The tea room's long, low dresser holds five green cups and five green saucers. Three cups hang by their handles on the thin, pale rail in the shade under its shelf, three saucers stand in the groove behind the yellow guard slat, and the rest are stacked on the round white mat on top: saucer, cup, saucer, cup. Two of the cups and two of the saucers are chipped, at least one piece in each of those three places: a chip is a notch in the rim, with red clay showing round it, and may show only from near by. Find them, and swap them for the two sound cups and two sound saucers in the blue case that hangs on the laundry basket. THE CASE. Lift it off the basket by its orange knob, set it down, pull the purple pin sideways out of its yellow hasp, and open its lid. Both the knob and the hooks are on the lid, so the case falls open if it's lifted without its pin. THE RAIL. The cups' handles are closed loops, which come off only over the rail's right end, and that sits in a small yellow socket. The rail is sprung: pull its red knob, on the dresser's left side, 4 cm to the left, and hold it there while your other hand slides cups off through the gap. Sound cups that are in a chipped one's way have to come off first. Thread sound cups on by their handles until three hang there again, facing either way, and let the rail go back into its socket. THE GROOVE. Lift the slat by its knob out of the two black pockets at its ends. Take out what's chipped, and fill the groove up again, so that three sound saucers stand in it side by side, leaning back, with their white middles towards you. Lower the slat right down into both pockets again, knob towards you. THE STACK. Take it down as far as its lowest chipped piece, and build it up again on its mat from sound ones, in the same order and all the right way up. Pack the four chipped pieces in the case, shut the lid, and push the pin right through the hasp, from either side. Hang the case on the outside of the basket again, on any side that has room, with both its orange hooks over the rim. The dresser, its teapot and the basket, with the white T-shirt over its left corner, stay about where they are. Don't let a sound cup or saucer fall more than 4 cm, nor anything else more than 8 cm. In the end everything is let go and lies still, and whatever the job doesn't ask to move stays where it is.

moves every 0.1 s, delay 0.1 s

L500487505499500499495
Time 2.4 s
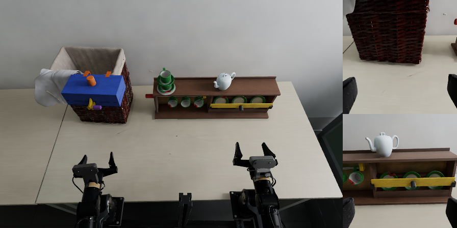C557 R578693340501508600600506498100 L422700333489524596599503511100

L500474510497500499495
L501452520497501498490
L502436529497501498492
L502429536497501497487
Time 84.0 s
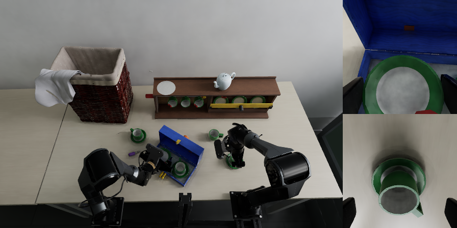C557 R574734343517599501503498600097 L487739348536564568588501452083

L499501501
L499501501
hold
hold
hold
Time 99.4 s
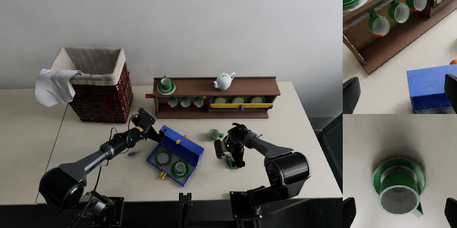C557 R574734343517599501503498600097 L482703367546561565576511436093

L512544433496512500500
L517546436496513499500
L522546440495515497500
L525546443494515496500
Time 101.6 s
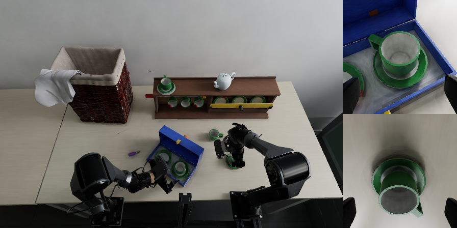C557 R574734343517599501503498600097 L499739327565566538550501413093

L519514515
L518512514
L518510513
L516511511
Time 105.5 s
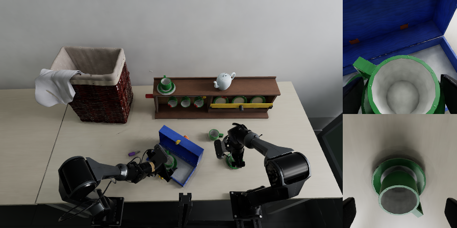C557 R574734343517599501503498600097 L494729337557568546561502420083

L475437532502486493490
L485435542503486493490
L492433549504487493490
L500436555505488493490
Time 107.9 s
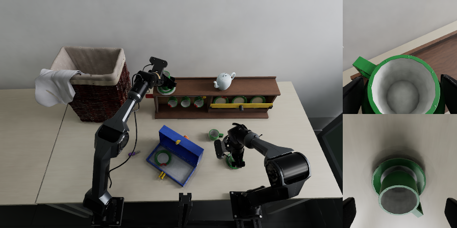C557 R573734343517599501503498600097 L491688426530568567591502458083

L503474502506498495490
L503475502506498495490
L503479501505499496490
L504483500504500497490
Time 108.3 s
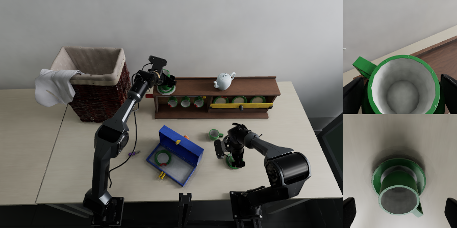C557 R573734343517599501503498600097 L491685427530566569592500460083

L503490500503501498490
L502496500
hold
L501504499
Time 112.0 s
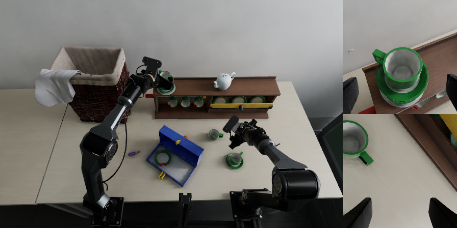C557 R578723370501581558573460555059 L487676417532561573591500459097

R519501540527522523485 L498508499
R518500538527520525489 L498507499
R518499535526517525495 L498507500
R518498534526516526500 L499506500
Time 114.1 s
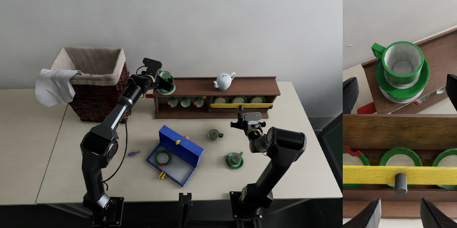C557 R590724396502533594600501498042 L487677416531563571591500460097

R499507522503500500500
R499506523503500500500
R499505522
R499505520
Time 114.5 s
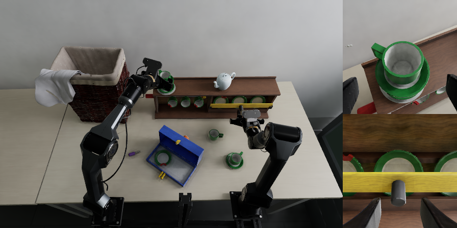C557 R591727403502531595600502497042 L487677416531563571591500460097

R498504517
R498505514
R497505508
R498504503
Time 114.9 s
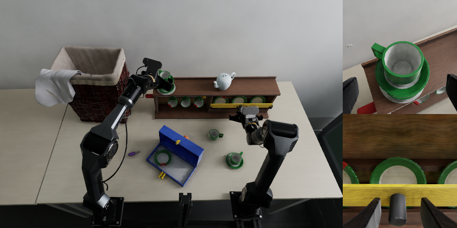C557 R591728409502529596600502497042 L487677416531563571591500460097

R497503500499500499492
R497503500499500499492
R497503500499500499485
R497502500499500500485
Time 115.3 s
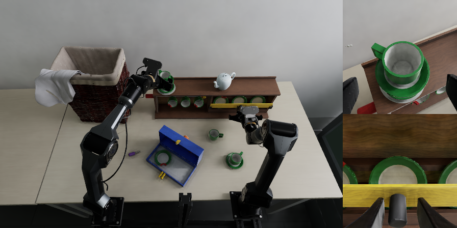C557 R591728410503529596600502497032 L487677416531563571591500460097

R498501500499499499485
R499501499499499499486
R500501499499500500489
R500501499499500500493
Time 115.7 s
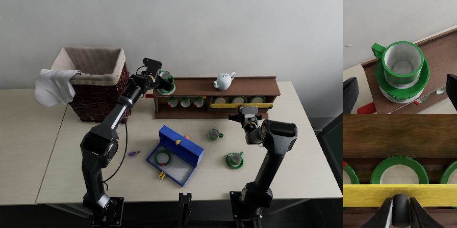C557 R591728410502529596600502497018 L487677416531563571591500460097

R500501499499500500493
R500494499499500500493
R500486499
R500479499
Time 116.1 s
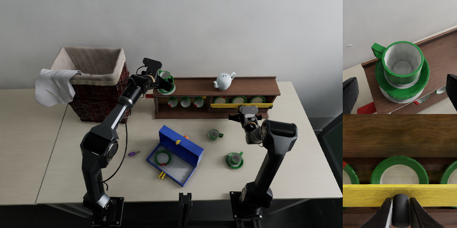C557 R591728410502530595600502497018 L487678416531563571591500460097

R500473499
R500473495
R501477491
R500486481
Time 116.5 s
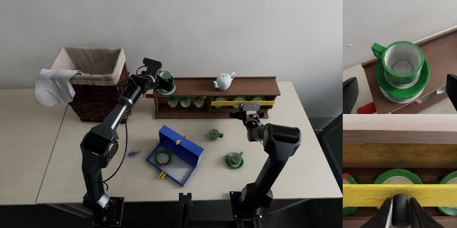C557 R591722409503531595600501496018 L487678416531563571591500460097

R498493472
R499503474498500501490
R499507480497500501490
R499513491493499500490
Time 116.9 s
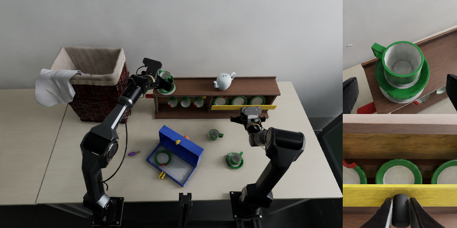C557 R591722401503535594600501496018 L487678416531563571591500460097

R498521498488499500490
R498526502485499501490
R499528505485499501490
R498529506485499501490
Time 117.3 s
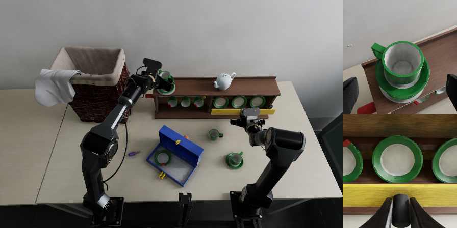C557 R591729399503548588600500496018 L487678416531563571591500460097

R498529506485499501490
R498523505488499501490
R498518505491499501490
R498509504495499501490
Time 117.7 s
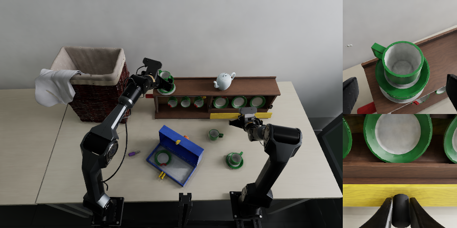C557 R591739400503562578600500497018 L487678416531563571591500460097

R498503504
R498499503
R498498503
R498497503
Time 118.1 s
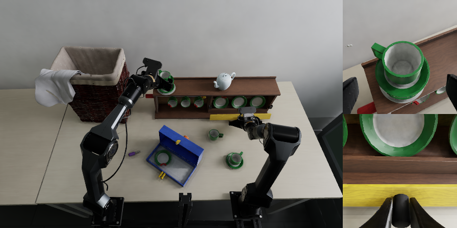C557 R591741400502566575600500497018 L487678416531563571591500460097

R498497503
R498497503
R499498502
R499498502
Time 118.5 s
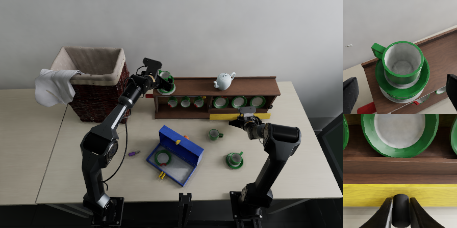C557 R591741400502565576600500497018 L487678416531563571591500460097

R500499502
hold
hold
hold
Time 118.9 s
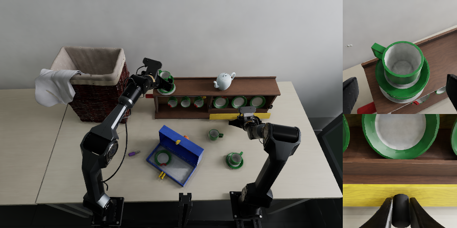C557 R591741401501565576600500498018 L487678416531563571591500460097

hold
R500500506
R500500512
R500501515
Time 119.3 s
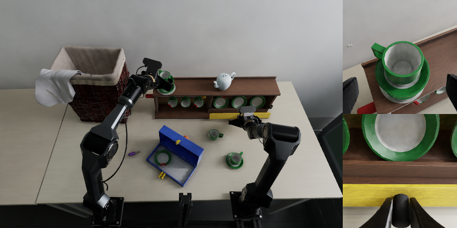C557 R591740402501564577600500498018 L487678416531563571591500460097

R501502515
R501506510
R501509506
R500508502
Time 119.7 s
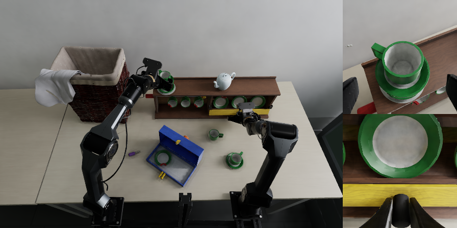C557 R591740408501563577600501498017 L487678416531563571591500460097

R500506500
R500503499
R500502499
R500502498
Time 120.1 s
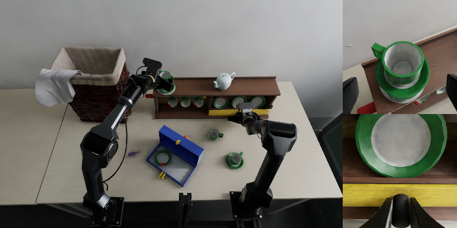C557 R591742408501564577600501498017 L487678416531563571591500460097

R500502498
R500502498
R500502498
R500501499
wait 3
R501501499500500500528
R501501499500500500528
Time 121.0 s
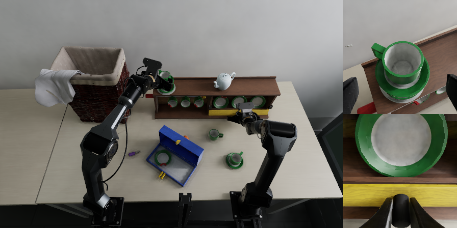C557 R591742408501564576600501497022 L487678416531563571591500460097

R501500499500500500519
hold
hold
hold
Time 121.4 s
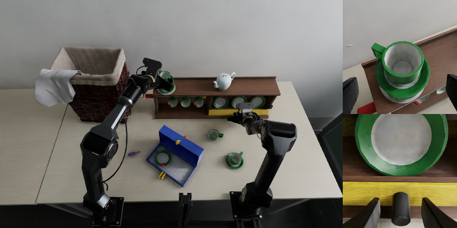C557 R591742408501565576600501498044 L487678416531563571591500460097

hold
R500492490
R501484480
R497478475501501501500
R495476474501502502500
R481472482505506509518
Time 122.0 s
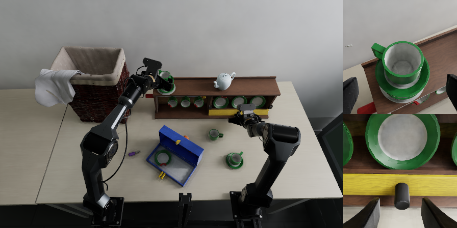C557 R590737402501564577600501498044 L487678416531563571591500460097

R469469490508510515518
R457471503511512521526
R453472513513513524519
R457480521513512524519
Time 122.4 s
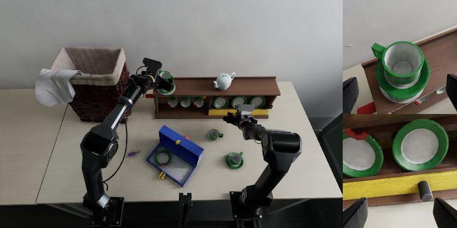C557 R579729400499559581598516489075 L487678416531563571591500460097

R462486524512511523511
R473492523510509518505
R482495520508507514500
R491496513505505508500
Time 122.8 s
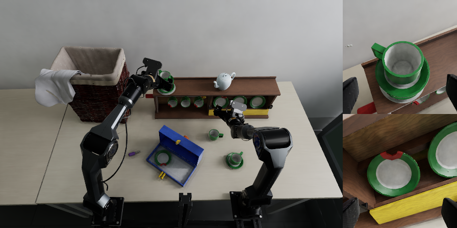C557 R567725406496549587590540482090 L487678416531563571591500460097

R497496508504503504500
R499497505502501502500
R500497504
R500497503
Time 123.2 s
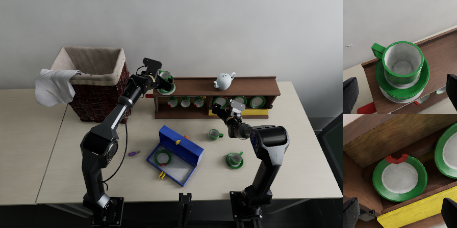C557 R565725408496547588587544480090 L487678416531563571591500460097

R499498503
R499498503
R499499502
hold
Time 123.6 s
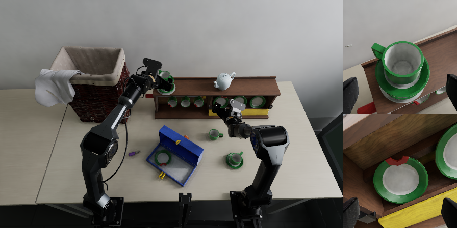C557 R565725408496546589587546480090 L487678416531563571591500460097

hold
hold
R502504509501501500500
R503508518
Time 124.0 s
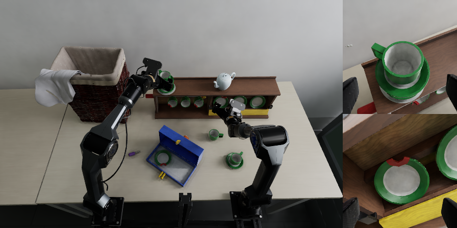C557 R565725409496546589587546480090 L487678416531563571591500460097

R502510522502501500500
R502510521
R503509519
R503508518
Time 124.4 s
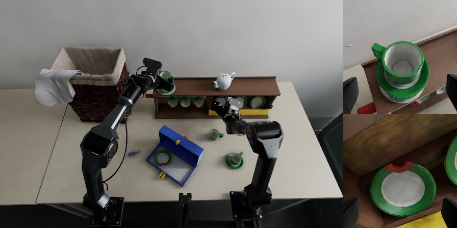C557 R565728416496544590587546481090 L487678416531563571591500460097

R502507516
R502507514
R501505509
R500503504
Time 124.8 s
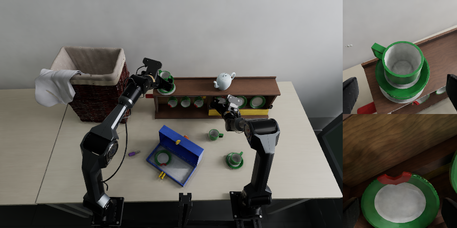C557 R566730421497543590586546480090 L487678416531563571591500460097

R499502501
R499502500
R499501500
R499501500
hold
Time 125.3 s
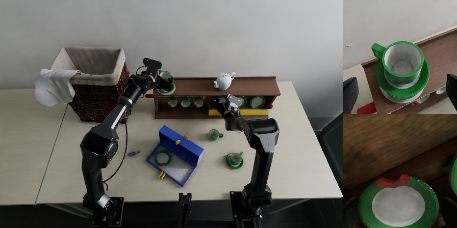C557 R566731422498544590586546480090 L487678416531563571591500460097

hold
hold
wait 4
R499500499500500500492
R499500499500500500492
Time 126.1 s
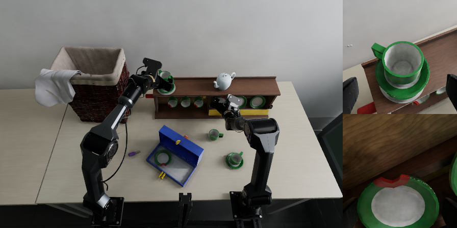C557 R566731422497544590586546480088 L487678416531563571591500460097

R500500500500501500485
R502500500500501500485
R502500500500501500485
R502500500500501500492
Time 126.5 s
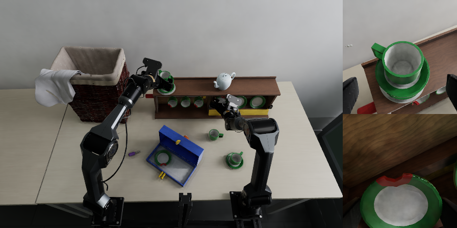C557 R565731422497544590587546481083 L487678416531563571591500460097

R502500500500501500492
R502500500500501500492
hold
hold
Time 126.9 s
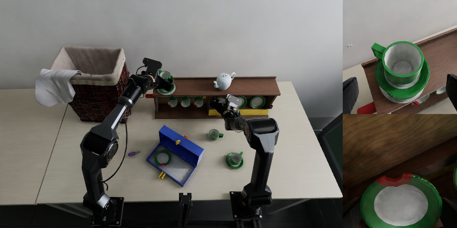C557 R565731422497544590587546480083 L487678416531563571591500460097

hold
R499492499
R498484499
R498479497
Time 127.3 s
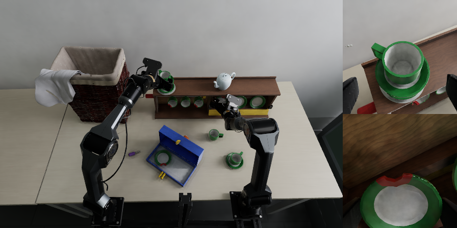C557 R566730422498544590587545480083 L487678416531563571591500460097

R497478495
R498482487
R498487478
R497491468500499500490
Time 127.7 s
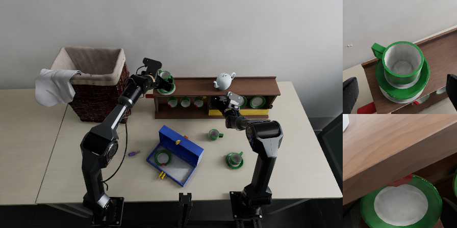C557 R565725419498545589587545479083 L487678416531563571591500460097

R496491463
R484489463500492495490
R473486465500485490490
R456481466499476484490
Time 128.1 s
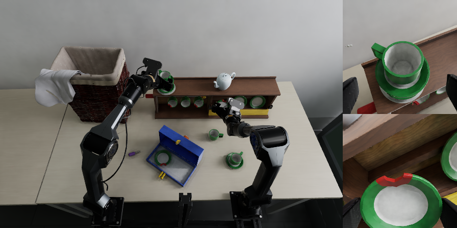C557 R563722408495547588588543482083 L487678416531563571591500460097

R443479464498470481490
R434477464498467479490
R431476463498466479490
R430474464499466479490
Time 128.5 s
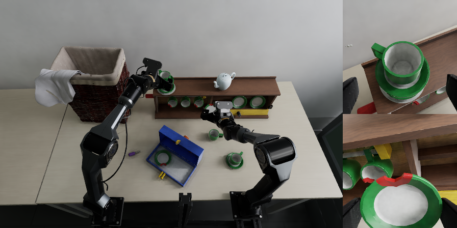C557 R545715396477551583596525512083 L487678416531563571591500460097

R430470467500466480490
R431469467501466480490
R432470466501466480490
R433473462501466479490
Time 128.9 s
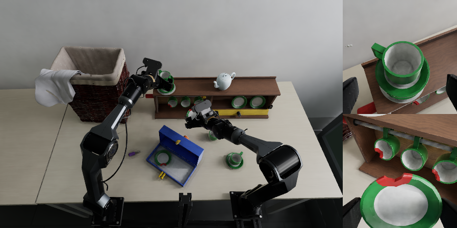C557 R521706384458559569587505548083 L487678416531563571591500460097

R434476460501466479490
R436485455501465478490
R439495451500465476490
R447510446499465474490
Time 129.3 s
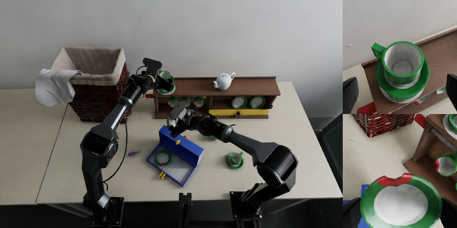C557 R499698370448569550560488579083 L487678416531563571591500460097

R456519443498465473490
R471531443498466472490
R482539444497467472490
R497546449496469471490
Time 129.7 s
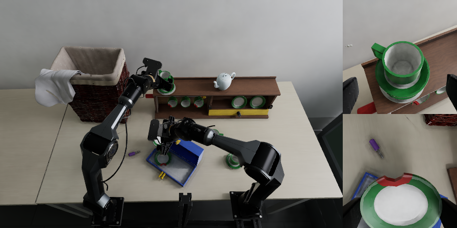C557 R485704351455585528519478596083 L487678416531563571591500460097

R508551454496471471490
R520551464496475473490
R527550472497478474490
R537549481497482476490
